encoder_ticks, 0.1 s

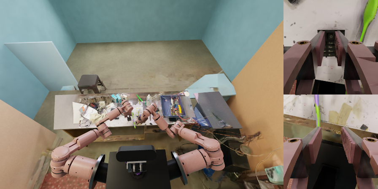R joints -42 109 71 -79 9 107 34, 384 -9 97, 21 18 -96, 21 -97 -14, 29. L joints -147 -114 124 -37 -18 86 -68, 493 106 19, 8 -1 -100, 24 -97 3, 15. Camera -118 -22 1187, 62 -2 -79, -4 -100 -1
1567,3289,2858,1153,2148,3264,2436,29,374,748,3456,1623,1838,3021,1274,15

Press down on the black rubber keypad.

1567,3289,2858,1153,2148,3264,2436,30,378,748,3457,1615,1841,3024,1270,0
